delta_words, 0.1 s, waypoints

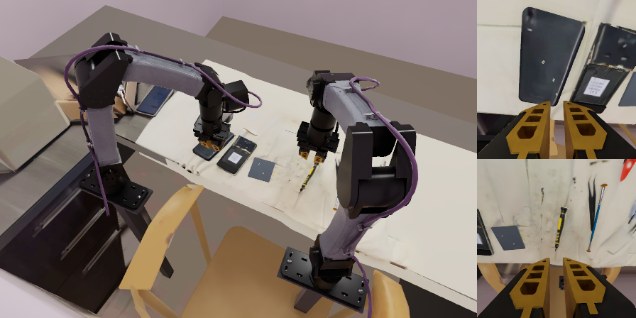R 196 683 492, 0 100 -1, 92 0 -39, 14. L -75 753 582, -1 100 0, 94 1 -35, 13. Camera 798, 0 82 58, 100 0 0

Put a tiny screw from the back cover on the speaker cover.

R right 1 tipaway 0 close 1 L left 3 down 14 near 2 cw 4 close 1
